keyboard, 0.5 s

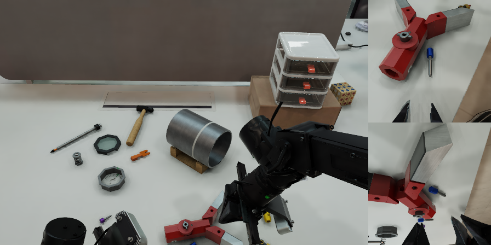R 77 520 334, -50 87 -1, -3 -3 -100, 0. L -68 570 282, 76 48 44, 52 -2 -86, 19. Camera 606, 0 63 77, 100 0 0

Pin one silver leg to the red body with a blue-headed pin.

L> d4 f7 s6 i1 l1 x1
